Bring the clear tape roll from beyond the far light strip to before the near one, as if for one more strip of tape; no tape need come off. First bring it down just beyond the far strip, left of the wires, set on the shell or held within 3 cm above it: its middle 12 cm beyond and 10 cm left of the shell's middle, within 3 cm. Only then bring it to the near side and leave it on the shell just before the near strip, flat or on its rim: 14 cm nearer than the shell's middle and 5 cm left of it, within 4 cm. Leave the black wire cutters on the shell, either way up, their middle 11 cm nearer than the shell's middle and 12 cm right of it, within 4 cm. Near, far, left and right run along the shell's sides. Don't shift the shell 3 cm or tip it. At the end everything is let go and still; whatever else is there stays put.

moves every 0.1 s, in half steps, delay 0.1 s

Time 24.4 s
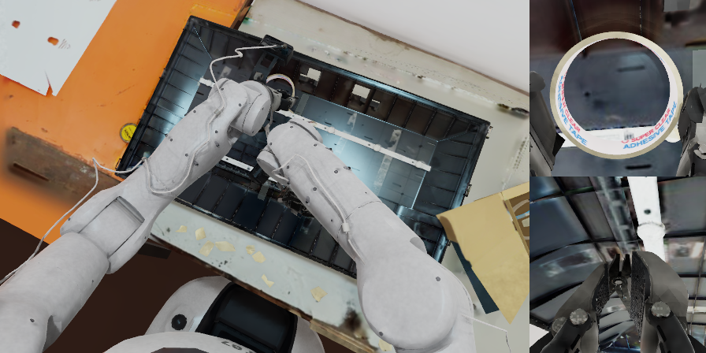C575 R525721288524595481561501579014e543619242 L508715360532579553588495453085e433662268

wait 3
R499504496500500500514 L500488500
R496508491500500500513 L500476500
R495506493501500502511 L499464496
R497504499 L494462491
R503478501508500510500 L490474463498500501490
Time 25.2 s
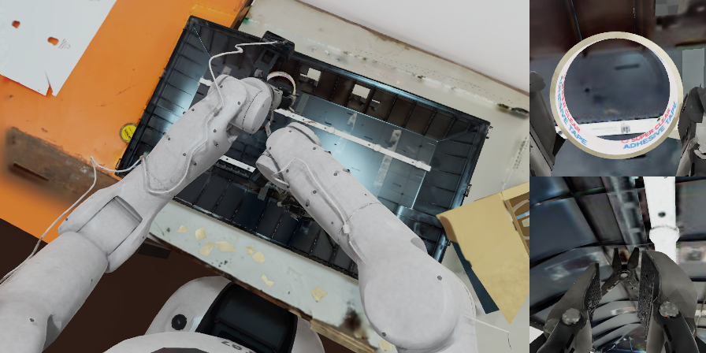C575 R525723287524595480561501579026e546617241 L508709359533579553588495452085e431662267

R503456501516500518500 L483488440494500502490
R510440503517500521500 L482496427
R511446500517504521500 L482498427494500502490
R516454498518506519500 L483504423493500503490
R517458495518506519500 L484504427493502503490
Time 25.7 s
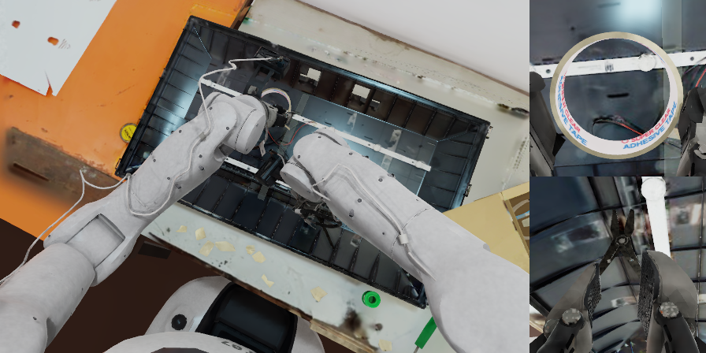C575 R527713286509599492563501578026e560607238 L504707344531581549588495453085e425666262

R519460493516508519500e580472458 L483506425493502503490
R523462493516510519500e580480451 L481506426493500503490
R520464492517510521500 L483508425491500504490
R522464491519508521500 L483508425491500504490
R523464493518508519500 L483506425491500504490
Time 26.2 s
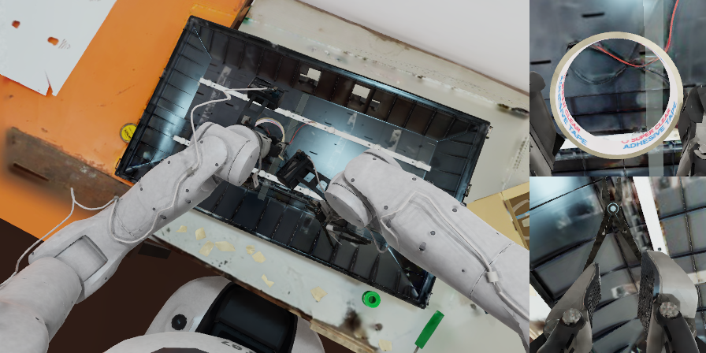C575 R532704284490599509569500573026e580600226 L500708324529586543588494453085e417669255

R523464493516510519500 L483506425491502504490e463498487
R514476497511506511500 L482512427493502503490e460496490
R506490500 L482520427491502504490
R496496501 L483524425489500504490
R499496503 L489514455494500502490
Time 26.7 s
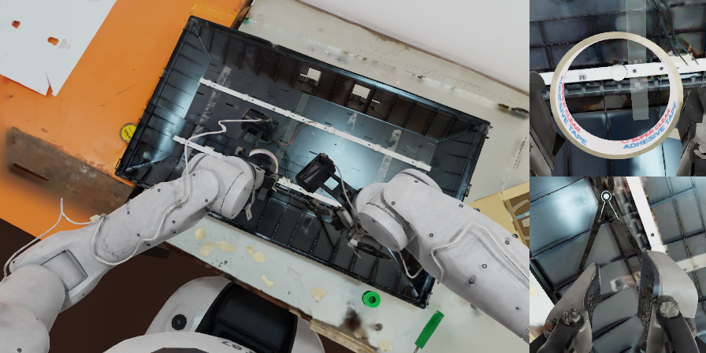C575 R535699283483597517572501570026e588598218 L496711307526589536588493453085e410669251

R499496503 L491522467
L491530471e480500487
L491534465e482500486
L493526472
L495522476
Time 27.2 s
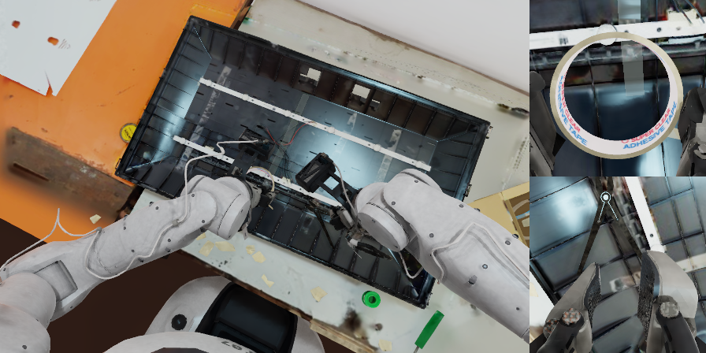C575 R535699283483597517572501570026e588597218 L494717300526590536588493453085e406670247

L495518483
L496514484
L496510489
L496510489
L498512490
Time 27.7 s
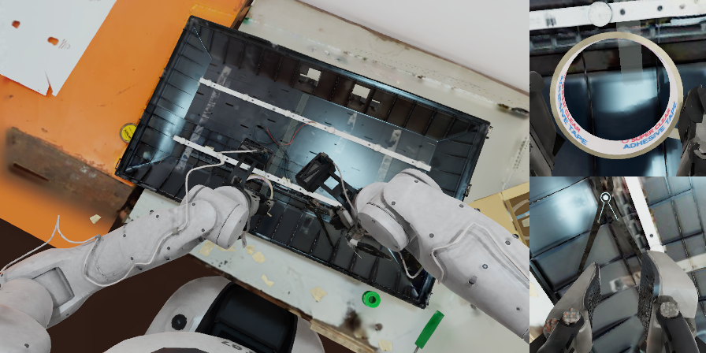C575 R535699283483597517572500570026e588597218 L494720297526590536588493453085e405670244

L497514488
L496514491
L497508493
L498504494
L499502496
